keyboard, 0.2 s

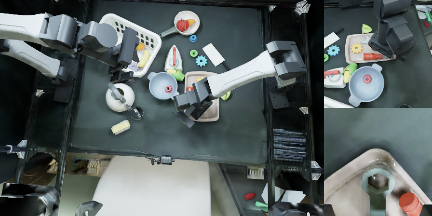R 168 921 225, 3 100 -1, -73 3 69, 35. L -96 680 265, 73 67 -11, -14 -1 -99, 73. Camera 937, -1 98 20, 100 1 0

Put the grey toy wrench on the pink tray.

R> r9
